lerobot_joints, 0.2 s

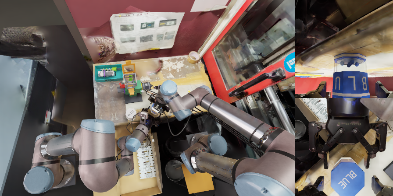R joints 111 -96 132 -126 -89 64, 293 -188 95, -1 1 -100, 68 74 1, 88. L joints -4 -42 120 -223 -43 -26, 281 -176 49, 68 -62 -38, 67 74 0, 88. Camera 63 10 982, 32 -15 -94, -17 -98 10
{"right_j1.pos": 111.1, "right_j2.pos": -96.4, "right_j3.pos": 132.5, "right_j4.pos": -125.8, "right_j5.pos": -88.8, "right_j6.pos": 64.4, "right_grip.pos": 100, "left_j1.pos": -4.3, "left_j2.pos": -42.4, "left_j3.pos": 120.2, "left_j4.pos": -223.2, "left_j5.pos": -43.4, "left_j6.pos": -25.7, "left_grip.pos": 100}

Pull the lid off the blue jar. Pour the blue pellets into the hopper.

{"right_j1.pos": 111.1, "right_j2.pos": -93.8, "right_j3.pos": 134.4, "right_j4.pos": -130.2, "right_j5.pos": -88.8, "right_j6.pos": 64.4, "right_grip.pos": 100, "left_j1.pos": -2.6, "left_j2.pos": -38.7, "left_j3.pos": 117.0, "left_j4.pos": -224.8, "left_j5.pos": -44.7, "left_j6.pos": -24.2, "left_grip.pos": 100}
